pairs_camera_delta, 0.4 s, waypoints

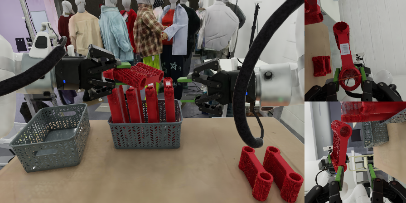R 81 -30 474, -89 2 46, 22 90 38, 43. L -70 -72 481, 92 -6 40, 17 -84 -52, 37. Camera 507, -5 -90 -42

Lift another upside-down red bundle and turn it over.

R: position x=+78 y=+56 z=+23 rotation rx=-7.4 ry=+6.8 rz=-25.5 grip=+1 | L: position x=+11 y=-34 z=+9 rotation rx=-2.8 ry=-11.0 rz=+24.8 grip=-36
